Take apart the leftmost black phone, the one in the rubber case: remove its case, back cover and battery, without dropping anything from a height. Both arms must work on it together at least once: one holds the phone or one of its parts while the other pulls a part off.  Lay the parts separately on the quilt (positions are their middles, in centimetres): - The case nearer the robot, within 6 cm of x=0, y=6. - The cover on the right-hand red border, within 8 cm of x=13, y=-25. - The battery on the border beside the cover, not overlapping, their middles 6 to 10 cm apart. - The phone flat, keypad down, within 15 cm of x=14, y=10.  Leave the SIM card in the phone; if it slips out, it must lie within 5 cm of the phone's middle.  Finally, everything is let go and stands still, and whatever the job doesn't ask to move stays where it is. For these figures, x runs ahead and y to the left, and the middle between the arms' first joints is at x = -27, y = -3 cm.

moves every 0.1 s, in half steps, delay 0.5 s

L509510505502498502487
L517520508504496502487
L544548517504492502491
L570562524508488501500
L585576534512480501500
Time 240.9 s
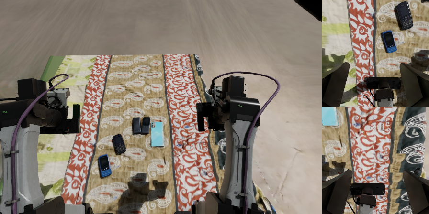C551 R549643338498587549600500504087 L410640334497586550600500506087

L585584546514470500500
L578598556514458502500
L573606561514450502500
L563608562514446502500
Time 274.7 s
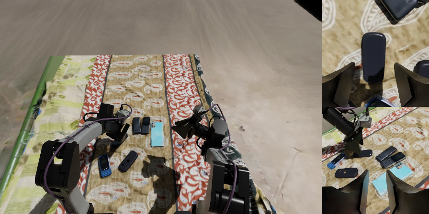C551 R513666356412498547546522586029 L443707365528587541585497448067

L498502504
L498502504
L498500504
L498500504
L498500504
L500500504
L499514506502504500500
L501528508502506502500
L503538508
L504546504
L506538501
L510528501
L508514501
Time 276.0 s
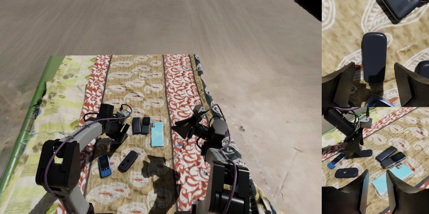C551 R513666356412498547546522586029 L443708366528587542585498447067

L502508500500498498500
L500506496
L503508494
L503508492
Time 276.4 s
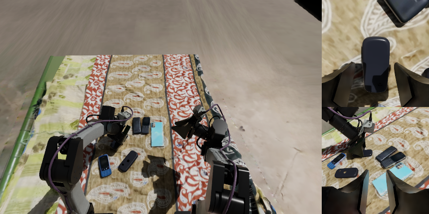C551 R513666356412498547546522586029 L443713367527587541585498447067

L503508492
L503508492
L503508492
L503508492
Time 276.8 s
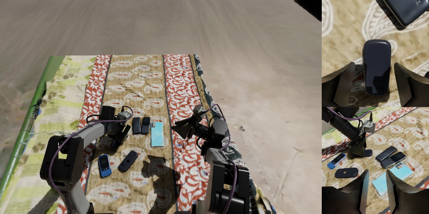C551 R513666356412498547546522586029 L443713368528586542585499447067

L503508492
L503508492
L503506494
L504504496
L504502498
L502502498
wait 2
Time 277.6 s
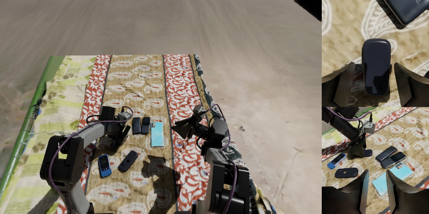C551 R513666356412498547546522586029 L443714367528587542585498447067

L502502498500500500460
L502502500500500500460
L500500500500500500460
L500500500500500500460
L500500500500500500460
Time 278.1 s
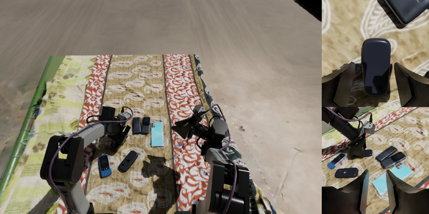C551 R513666356412498547546522586029 L443714367528587541585498447067

L500500500500500500460
hold
hold
hold
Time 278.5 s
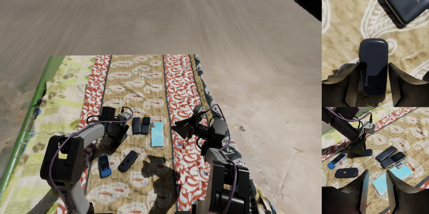C551 R513666356412498547546522586029 L443714367527587542585498448047

hold
R500500500500500500534 L502474502
R500500500500500500534 L502450502504500500490
R500500500500500500521 L502426502
L502404502
L518368500503502490490
L534344498500502482490
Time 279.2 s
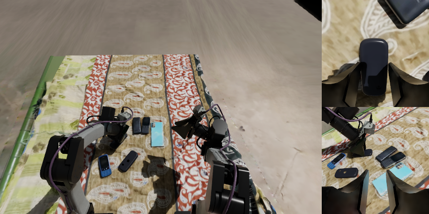C551 R513666356412498547546522586042 L443714367527587542585498448047

L545346493481492459490
L552362484459484439490
L566380474440478414490
L569406464423474398490
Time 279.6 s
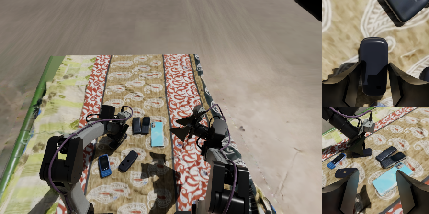C551 R513666356412498547546522586063 L443709367527587540585498448047

L582422457417474387490
L595414463420474380490
L610392459428478381490
L614374455433480381490
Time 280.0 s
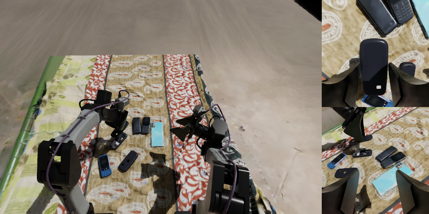C551 R513666356412498547546522586063 L449686373544581539585477453047

L599390459446484397490
L584396468458488414490
R486502502498494500500 L572388484480496433490
R469502504496490500500 L563386491494500445490
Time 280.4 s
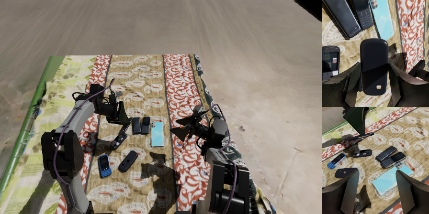C551 R513666356412498547546522586063 L459682370576562522565426484047

R446504512496482500500 L553400498501498458490
R433502518498478498500 L544416501504494468490
R435498525500478498500 L542422499505496474490
R439496523500480498500 L543422495509498477490
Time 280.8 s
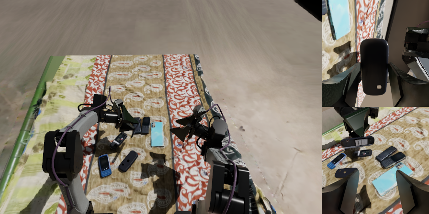C551 R513667356412498547546522586063 L471681365592534520530407520047

R452494518496484500500 L543426491510498481490
R460492517494486501500 L542432489512498485490
R474490515496492502500 L533436490513498489490
R484490514 L523438493515500492490
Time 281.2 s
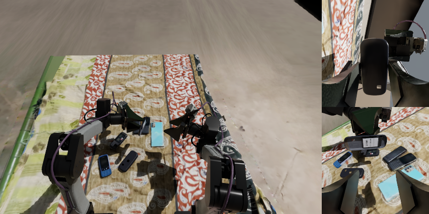C551 R503669356407500536535526590063 L478678365595521523514405528047

R493488509 L512456499515498496490
R495486509 L504476502510498497490
R495486509 L502480500510500499490
R497486510 L502480498508500499490
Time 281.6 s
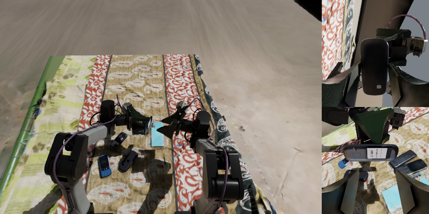C551 R496670358404500529528527592063 L485676364596515523507405531047

R497486510 L502480498508500499490
R497486510 L502480498508500499490
R497486510 L502480498508502499490
R497486510 L502480498508502499490
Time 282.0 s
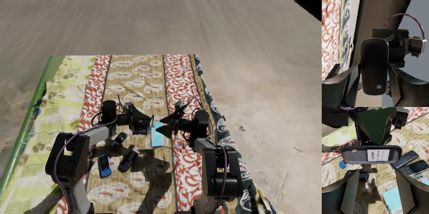C551 R495670358404500528527528592063 L486675364596514524506405530047

R497490508 L502478498508502499490
R498496504 L502480498508502499490
L502478498508502499490
L502478498508502499490
L502478498508502499490
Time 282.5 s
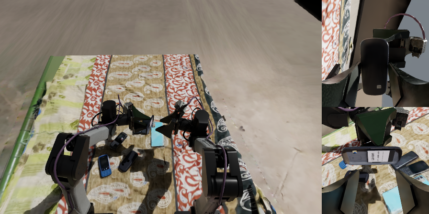C551 R495669358404500528527527592063 L486675364596514525506405530047

L502478498508502499490
L502478498508502499490
R491502507506498501500 L502490498504500498490
R482502514508496501500 L500500500500500500490
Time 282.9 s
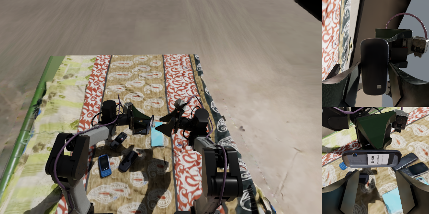C551 R495668359404500528527528592063 L486675364596514525506405530047

R473504521508496503500
R469500527510498503500
R467498522508500503500
R468498518504502502500
R474494515
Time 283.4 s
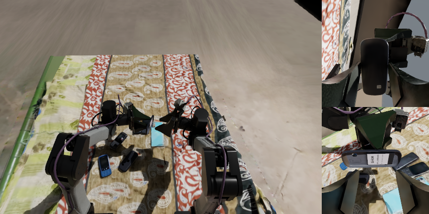C551 R494670359404500526525530592063 L486675364596514525506405530047

R482492514506506501500
R493490507508504501500
R496488502508500501500
R496488500508500501500
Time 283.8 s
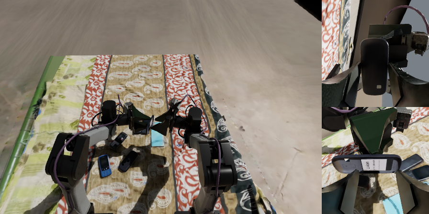C551 R488672361403500523522532592063 L486675364596514525506405530047

R496488502508500501500
R496488502508500501500
R496488502508500501500
R496488502510500501500
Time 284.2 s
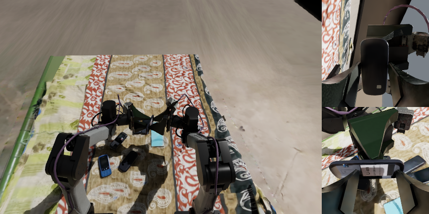C551 R486672362403500524522533592063 L486675365596514525506405530047

R496488502508500501500
R496488502508500501500
R496488502508500501500
R496488502508500501500
R496488502508500501500
R496488502508500501500
R496490502508500501500
R496490502508500501500
R498492500506500501500
R498494500
R498494500
R498494500
R498496500
R498496500
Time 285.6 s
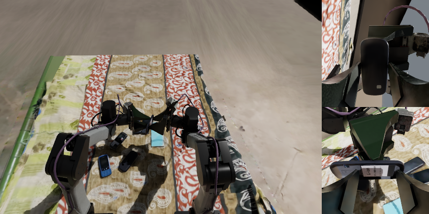C551 R486672362403499524522531592063 L485675365596514525506405530047

R498496500
R498496500
R498496500
R498496500
R498496500
R500498500502500500460
R500500500500500500460
R500502498498500500460
R500502498498498500460
R500502498498498500460
hold
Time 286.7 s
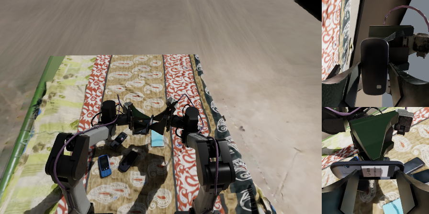C551 R486671362403499524523530592052 L485675365596514525506405530047

hold
hold
R509508491496498500490
R518516484492496499490
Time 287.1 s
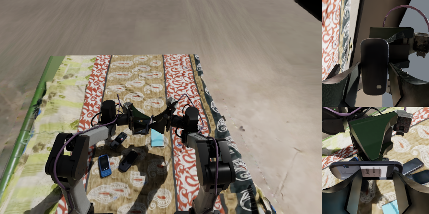C551 R486671362403499524523530593052 L485675365596514525506405530047

R525502479496496500490
R533488478500498500490
R539486476504498500490
R543484473508498501490
R547484473508498499490 L494500503
R553484474508498499490 L489500507
R565482479507500495490 L487500511
R576482485507502493490 L486502512500494502490
R576488489499506488490 L486502514500492502490
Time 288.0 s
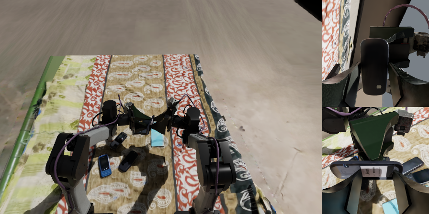C551 R488671361403499523522530593052 L487675364596514523506405530047

R562502485490504485490 L488502513500492502490
R556518490480508480490 L492500515509496505490
R557530493475512475490 L494498515517500510490
R562558489461516469490 L499506508530510522490
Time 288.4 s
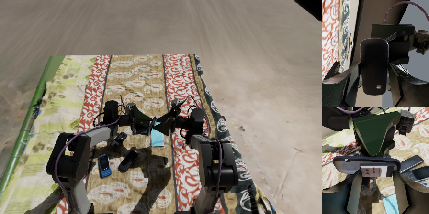C551 R495669360403498524523526594052 L488675362597513521506405531047

R568578488452518462490 L504512502541518531490
R576592487438524442490 L507532489551526544490
R584606486425530423490 L509552479554532553490
R593624483406538406490 L514574465562540568490
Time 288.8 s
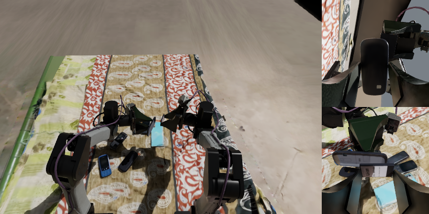C551 R502667363404507528528522593052 L488676362597515521508405531047

R598634473396546395490 L515592459569546579490
R591644460394546391490 L509590459577548584490
R590648450396548391490 L503582458580548588490
R589644448403548398490 L492586463576546586490
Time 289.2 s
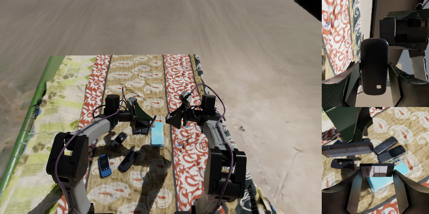C551 R509671370412530537544525586052 L489674364596525515525403505047

R589634448413546405490 L483582470573544583490
R583622445427540421490 L483560490572538571490
R575610442437534434490 L483540506573534563490
R563602443451524456490 L483530510566528554490
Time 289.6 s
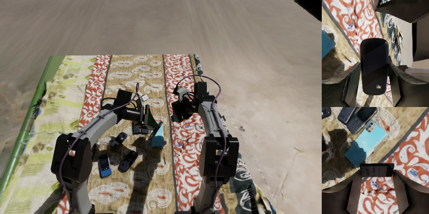C551 R518687378449579533573521565052 L495679358585552508551423462047

R552596450465518472490 L482526512559524549490
R542580451472512485490 L484518516550518540490
R533572456477508491490 L485510522547514532490
R529560457479506493490 L487502527538508523490
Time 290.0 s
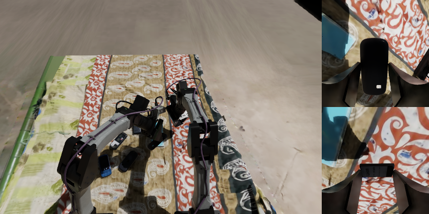C551 R525708380488598514589504546052 L499689352566575510558459430047

R527554457478506495490 L489494527532504516490
R524532454478506497490 L489504527521500513490
R522514452478504499490 L486520518511496511490
R522512450476504499490 L488518517507494509490
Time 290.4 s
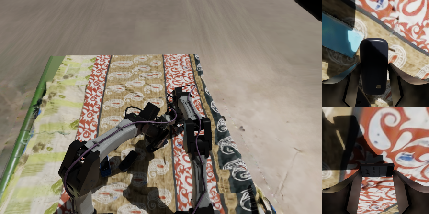C551 R528718379499600508591498541052 L499694349551584517553485417047

R522512450476504499490 L490516515507496509490
R522512452478504499490 L490514515507496507490
R522514452478504499490 L492514515507496507490
R522512452478504499490 L492514515507496507490
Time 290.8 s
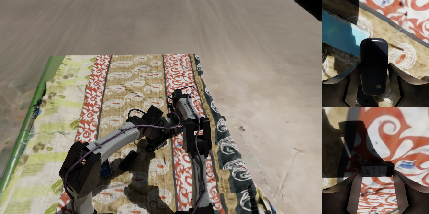C551 R528721380499600509591497541052 L499695349547586521552493415047

R522512452478504499490 L492514515507496507490
R522514452478504499490 L492514513507496507490
R522512452478504499490 L492514513507496507490
R522512452478504499490 L492514513507496507490
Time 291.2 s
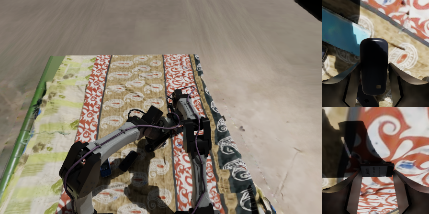C551 R528721380499600509591497541052 L498695349546586522552494415047

R522514452478504499490 L492514513505496507490
R522512452478504499490 L494514513505496507490
R522514452478504499490 L494514513505496507490
R522512452478504499490 L494514513507496507490
R522514452478504499490 L494514513507496507490
R500500500500500500490 L500500500500500500490
hold
R503500494
R510502485492502499490
R519502476488504499490
R521502474488504499490
R522504470486504498490
R522504470486504498490
R522504470486504498490
R522504470486504498490
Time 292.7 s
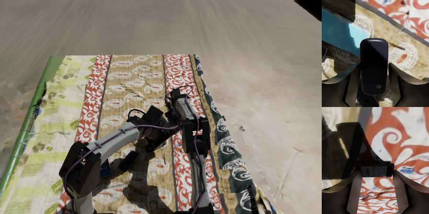C551 R526720383498599514590496543052 L498695349546586522552494415047

R525506463480504498490
R525508457474506497490
R533500443464508500490
R541498424452512500490
R550494397448512500490
R556486382450512500490
R553502395462508501490
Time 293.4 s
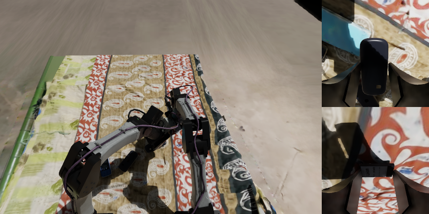C551 R526719384498599516590495543052 L498695349546586522552494415047

R544512417473504503490
R529502439481502504490
R521492462489500505490
R521494462488502503490
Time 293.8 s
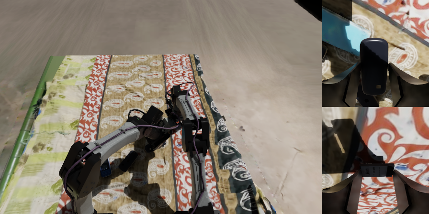C551 R528717383499600509591497541052 L498695349546586522552494415047

R522500454482502498490
R522500454480502500490
R522500454482502500490
R521500456482502500490
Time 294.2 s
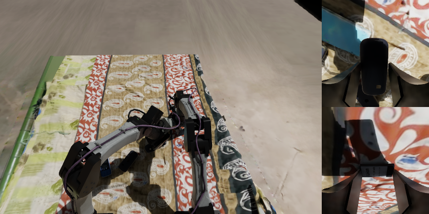C551 R531722376500600502592499539052 L498695349546586522552494415047

R521500456482502500490
R521500456482502500490
R523500456482502500490
R521500456482502500490
R521500456482502500490
R521500456482502500490
R523500456482502500490
R523500456482502500490
R519500456482502500490
R519500456482502500490
R500500500500500500490
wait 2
R507500495
R509500495498502500519 L502500498498500498490
R507500495498502500519 L505500495498502498490
R506474497500500500518 L504500496
R507450491500502502500 L504500496
R522426482506510503500 L504500496
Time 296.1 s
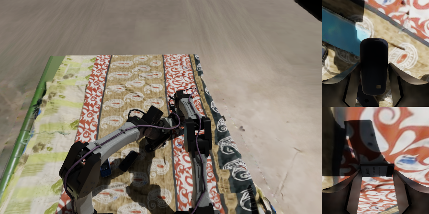C551 R531722376500600502592499539052 L498695349546586522552494415047

R538408470509520505500 L504500496
R569392448519536510500 L504500496
R596390435524548515500 L504500496
R623402430528554515500 L519510506500498502490
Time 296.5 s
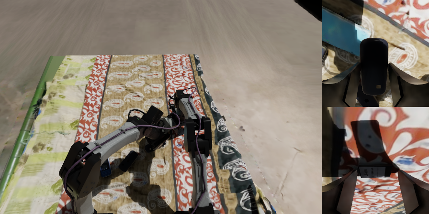C551 R531721378501600505592498539070 L498695349546586522552494415047

R628416437531554514500 L536520516501496506490
R618436441527540513500 L579534529501494506490
R607448444521528511500 L614544538502494504490
R591460442511518511500 L623554535499492506490
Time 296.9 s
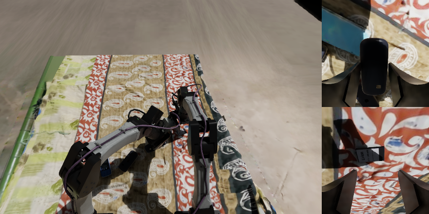C551 R538708373500599514596496528070 L498695349546586522552494415047

R580468435503510510500 L615558530497492508490
R567466443501502508500 L595558527497490508490
R560464449501498508500 L580560526497490508490
R544466453499494508500 L558562519497490508490
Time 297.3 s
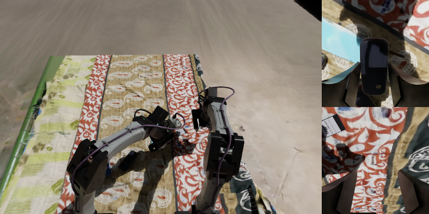C551 R561695365503596529600497501070 L509699352545587522551495414047

R533466460499492508500 L548564518497490508490
R518470464499492508500 L533560512497490508490
R506476466497492508500 L525556509499492508490
R498490470495494507500 L512544503497492508490
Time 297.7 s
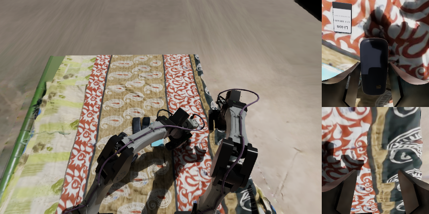C551 R576691361505594534600498492070 L528707358544587523551497414047

R495500473493496505500 L508534503497494506490
R493498475493498505500 L504518502498496502490
R493498475493498507500 L504504504500500498490
R491500473491498507500 L504504502
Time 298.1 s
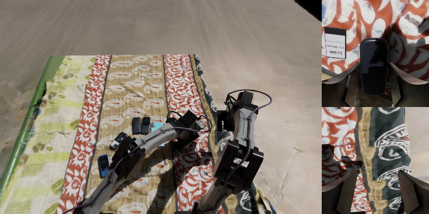C551 R583688359504593535600498492070 L536715361542587524553498415047

R491500473493498507500 L502506502
R491500473493498507500 L502506504
R491500473493498507500 L502506504
R491500473491498507500 L502506504
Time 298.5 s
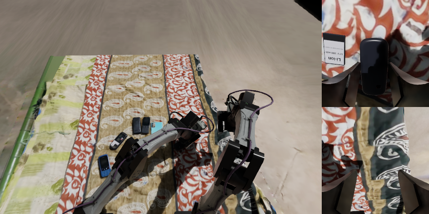C551 R583688358504594535600498493070 L537715361542587525553499415047

R491500473491498507500 L502506504
R493498475493498507500 L502506504
R495498477495498505500 L502506504
R494498479495498505500 L502506504
R494498479495498505500 L502506504
R492498481495498505500 L502506504
R492498481495498505500 L502506504
R492498481495498505500 L502506504
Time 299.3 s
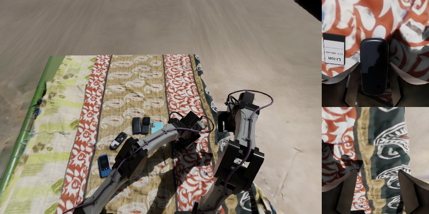C551 R583688358504594534600498493070 L537715361542587525553499415047

R492498481495498505500 L502506504
R492498481495498505500 L502506504
R494498481495498505500 L502506502
R496498485 L502506502
R495496491 L502506502
R496496496 L500506502
R496496496 L500506502
R496494498 L502506502
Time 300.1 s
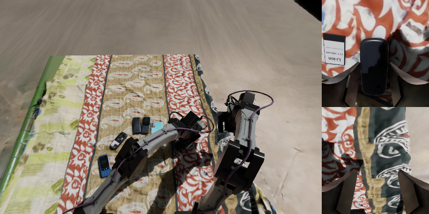C551 R582689357503594533600500493070 L537715362542587525553499415047

R496494498 L500506502
R496494498 L500506502
R498494498 L500506502
R498494498 L500506502
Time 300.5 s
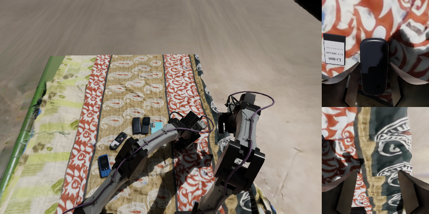C551 R582689356501595532600501493070 L537715362542587525553499415047

R498496498 L500506502
R498494500 L500506502
R498494500 L500506502
R498494498 L500506502
R502496498 L502508500498498500521
R506498497498500500500 L502510498498498500521
R506498497 L498476496500500498519
R504498496 L496442496502500496500
R504496500 L482424486500498498500
R504496502 L467404476498500502500
R504496502 L455382473
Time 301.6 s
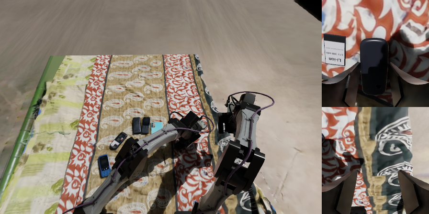C551 R582689355501595532600501494070 L537715362542587526553499415066

R506496503 L449370472502502500500
R506496503 L447380470
R506496503 L445398469
R504496502 L450420476
